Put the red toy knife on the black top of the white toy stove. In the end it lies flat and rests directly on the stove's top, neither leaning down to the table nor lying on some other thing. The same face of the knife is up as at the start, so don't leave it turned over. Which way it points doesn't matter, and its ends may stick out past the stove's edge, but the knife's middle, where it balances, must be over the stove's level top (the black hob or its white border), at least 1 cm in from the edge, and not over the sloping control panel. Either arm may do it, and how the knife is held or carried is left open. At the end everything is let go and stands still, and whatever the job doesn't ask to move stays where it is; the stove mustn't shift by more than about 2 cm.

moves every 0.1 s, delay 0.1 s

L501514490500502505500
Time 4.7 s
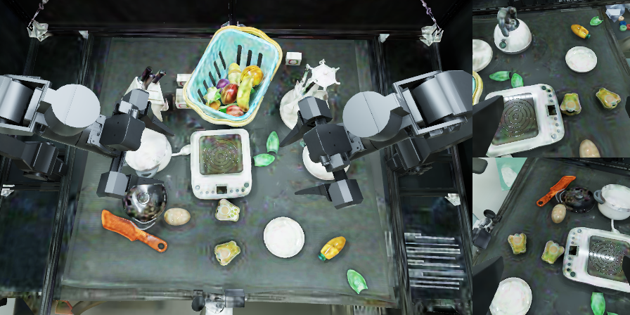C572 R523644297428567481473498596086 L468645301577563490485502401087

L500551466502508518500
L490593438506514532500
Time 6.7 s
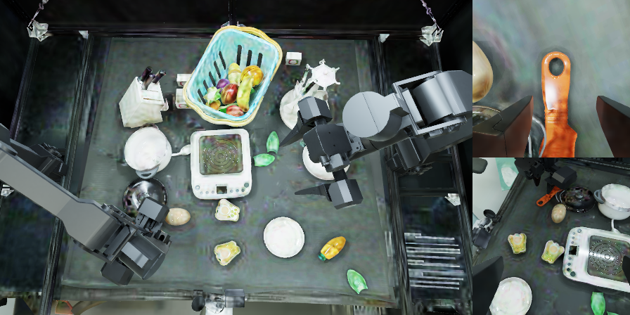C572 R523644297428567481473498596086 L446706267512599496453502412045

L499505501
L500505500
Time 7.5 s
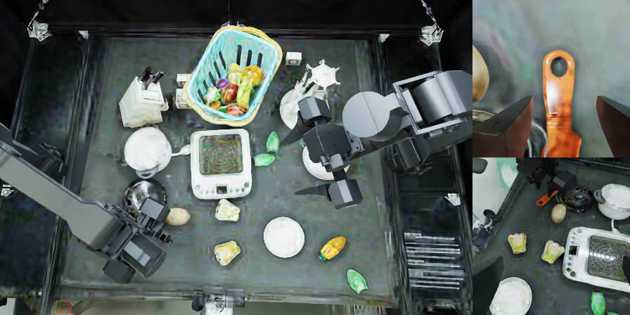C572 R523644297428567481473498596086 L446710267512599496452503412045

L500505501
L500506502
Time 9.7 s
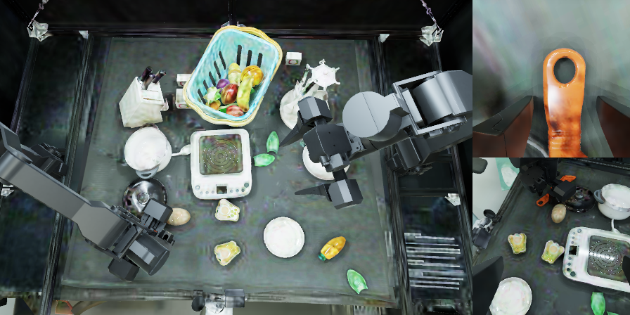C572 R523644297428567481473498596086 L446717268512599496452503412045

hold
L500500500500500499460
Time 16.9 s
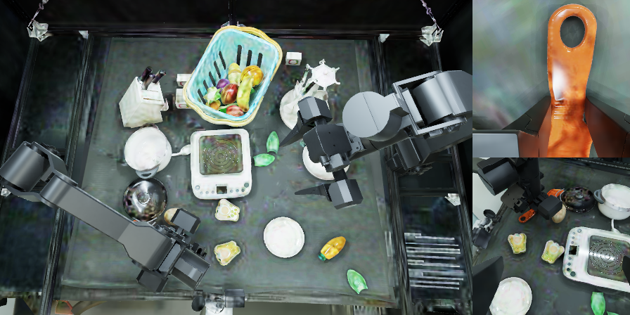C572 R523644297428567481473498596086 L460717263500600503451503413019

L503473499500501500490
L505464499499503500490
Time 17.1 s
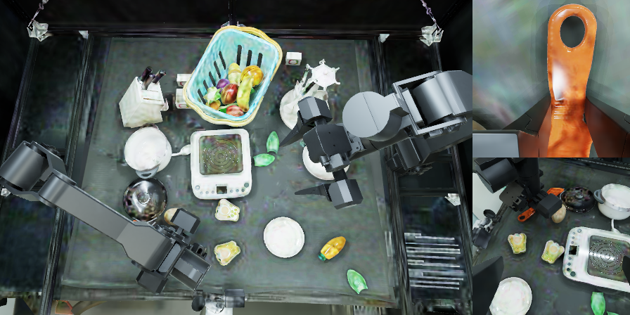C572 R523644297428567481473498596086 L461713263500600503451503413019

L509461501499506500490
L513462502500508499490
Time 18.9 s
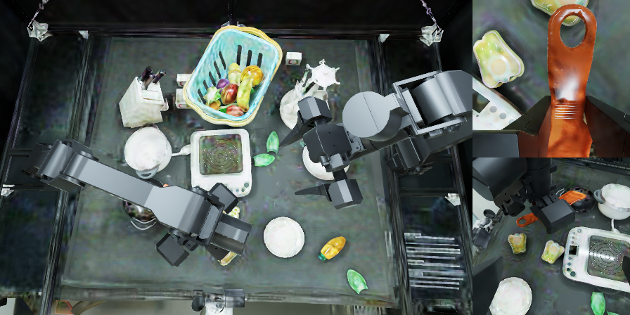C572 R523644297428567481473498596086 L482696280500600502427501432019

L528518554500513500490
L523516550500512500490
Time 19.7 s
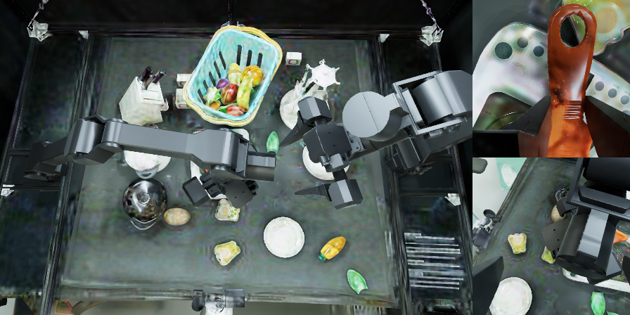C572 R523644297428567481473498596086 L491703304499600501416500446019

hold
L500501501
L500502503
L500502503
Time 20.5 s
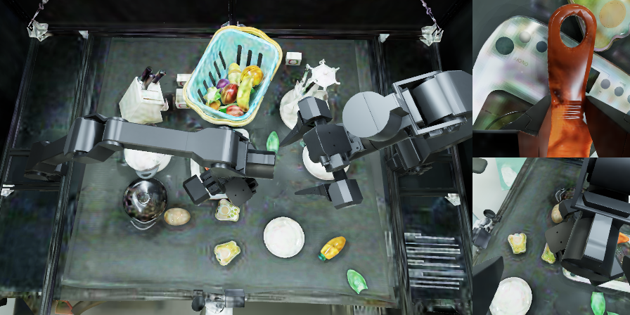C572 R523644297428567481473498596086 L491705305499600501416500446019

L500502504
L500503504
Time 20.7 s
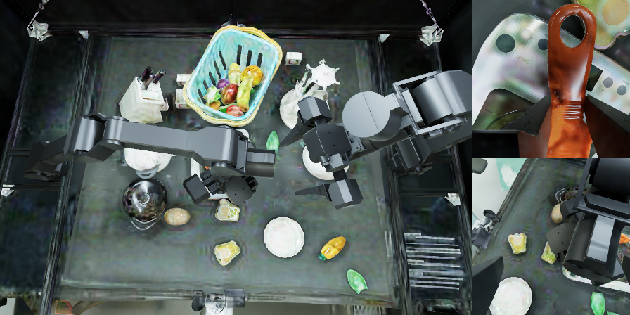C572 R523644297428567481473498596086 L491705306499600501416500446019

L500503504
L500502504
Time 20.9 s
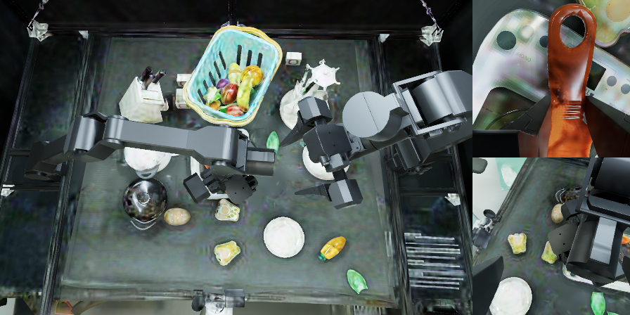C572 R523644297428567481473498596086 L491706307499600501416500446019

L500502504
L500503503
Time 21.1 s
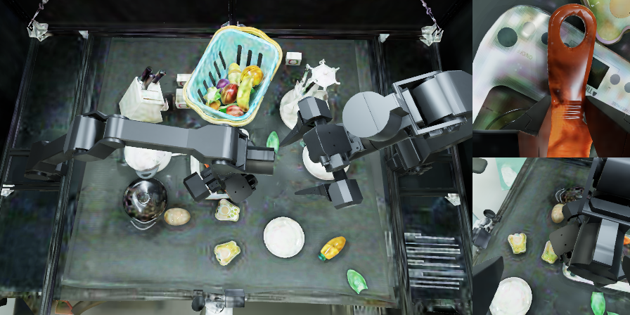C572 R523644297428567481473498596086 L491707307499600501416500446019

L500504501
L500504501
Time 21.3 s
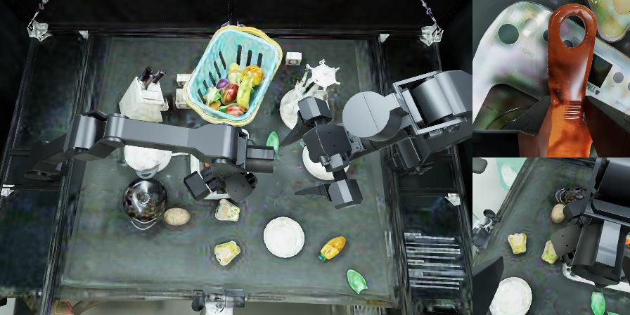C572 R523644297428567481473498596086 L491707308499600501416500446019

L500504501
L500504501
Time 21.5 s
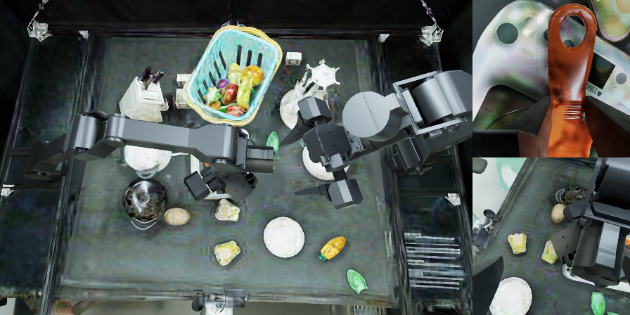C572 R523644297428567481473498596086 L491708308499600501416500446019

L500502501
hold
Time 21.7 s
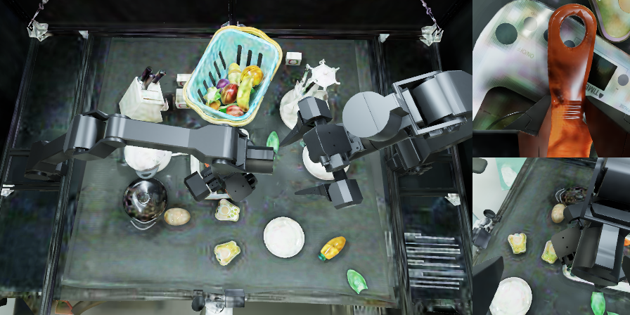C572 R523644297428567481473498596086 L491709308499600501416500446019

hold
hold
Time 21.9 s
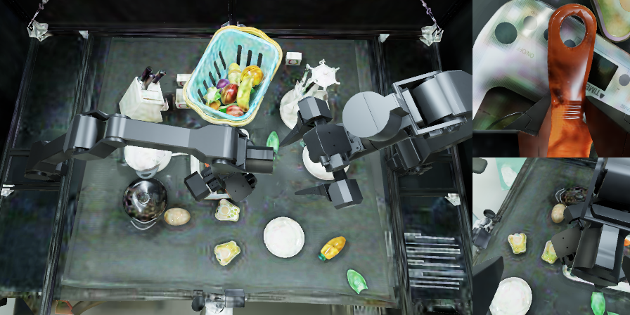C572 R523644297428567481473498596086 L491709308499600501416500446019

hold
L500499500500500500529
L500498500500500500529
L500497500500500500526
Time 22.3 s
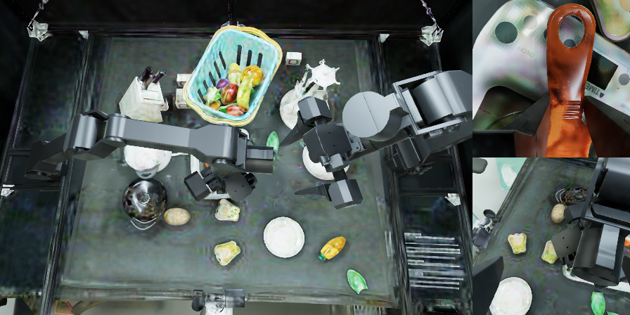C572 R523644297428567481473498596086 L491708308499600501416500446043

L500497500500500500505
L500487500
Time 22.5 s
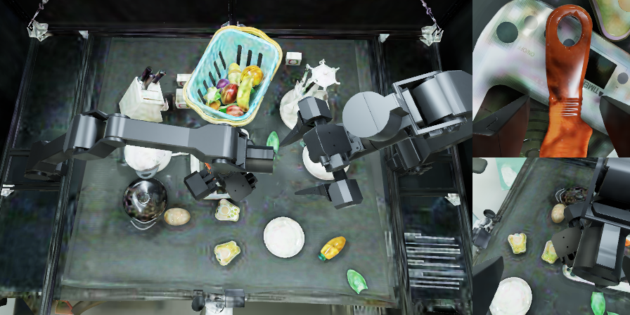C572 R523644297428567481473498596086 L491708308499600501416500446047

L499476499
L493462494500500499500
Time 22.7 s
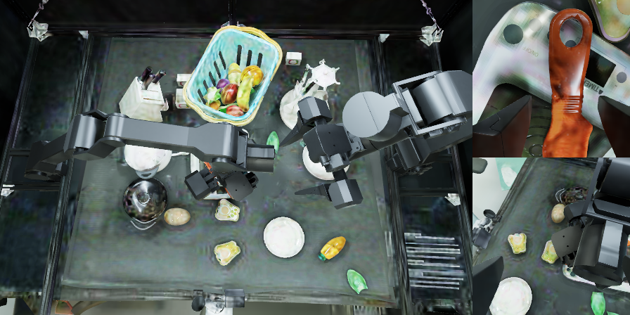C572 R523644297428567481473498596086 L491703308499600501416500446047

L488454489500500498500
L486453486499500495500
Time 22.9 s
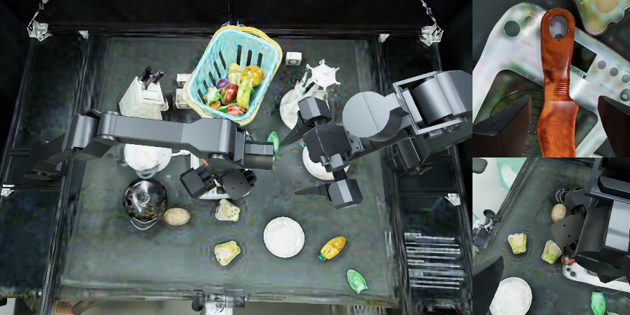C572 R523644297428567481473498596086 L489694306500600501416501446047

L484457486498500492500
L490477491499500495500
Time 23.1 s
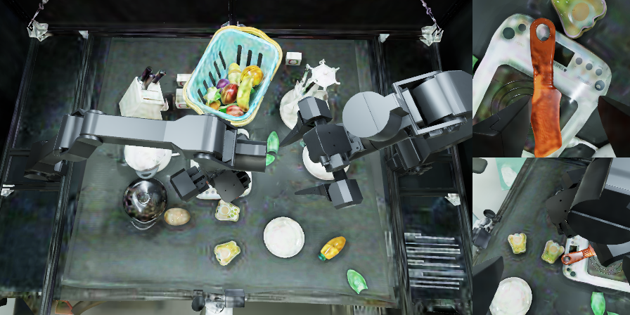C572 R523644297428567481473498596086 L485685303505600500416505446047

L497494496
hold
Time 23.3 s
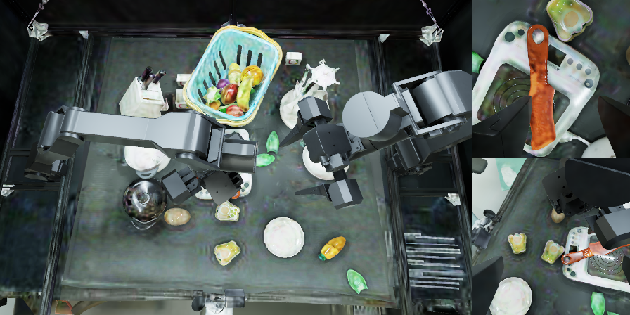C572 R523644297428567481473498596086 L485683302507600500416506446047

hold
hold
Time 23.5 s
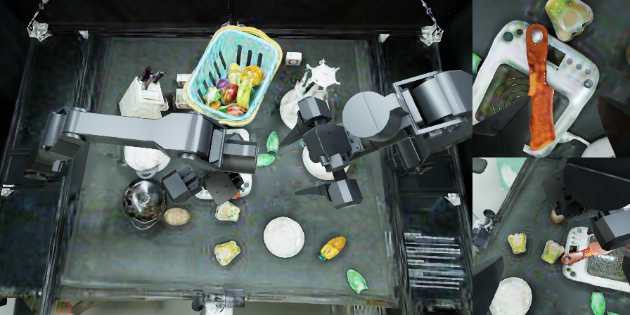C572 R523644297428567481473498596086 L485684302507600500416506446047

hold
hold
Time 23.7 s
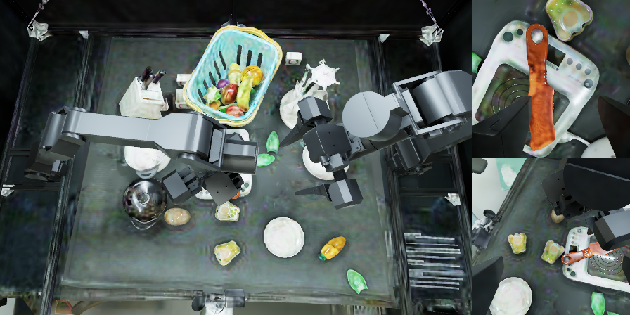C572 R523644297428567481473498596086 L485684302507600500416506446047

hold
hold
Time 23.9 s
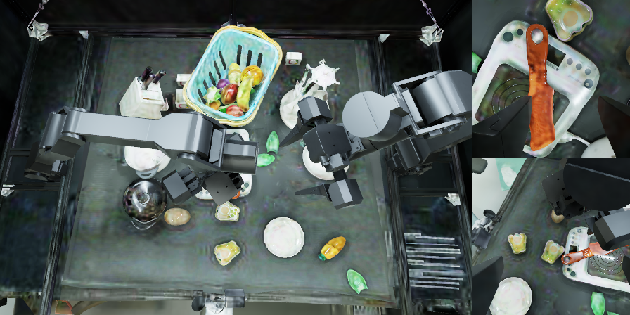C572 R523644297428567481473498596086 L485684302507600500416506446047

hold
hold
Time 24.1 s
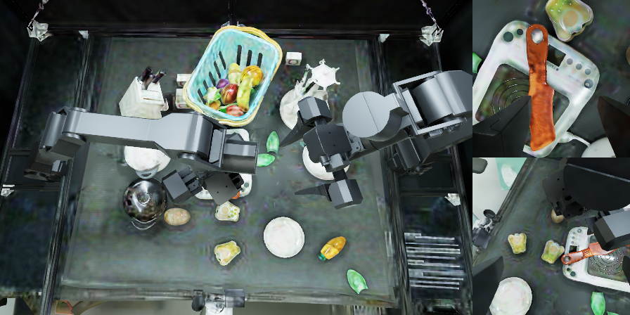C572 R523644297428567481473498596086 L485684302507600500416506446047

hold
hold
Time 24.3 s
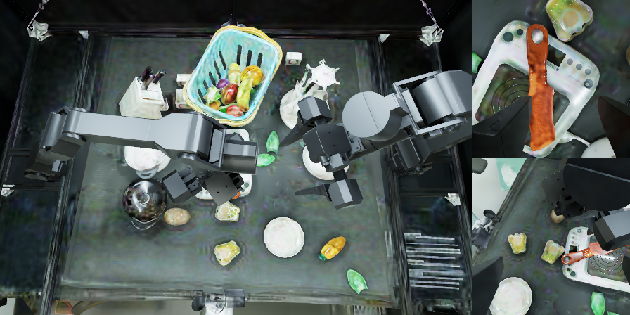C572 R523644297428567481473498596086 L485684302507600500416506446047

hold
hold
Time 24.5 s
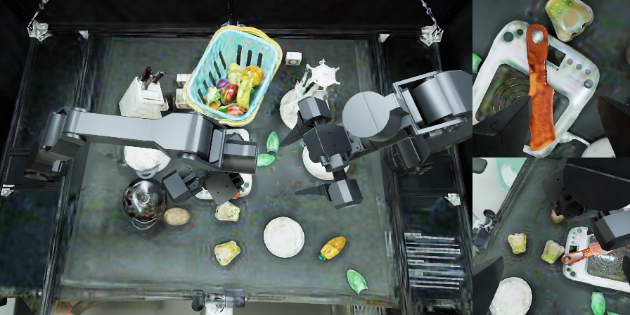C572 R523644297428567481473498596086 L485684302507600500416506446047

done
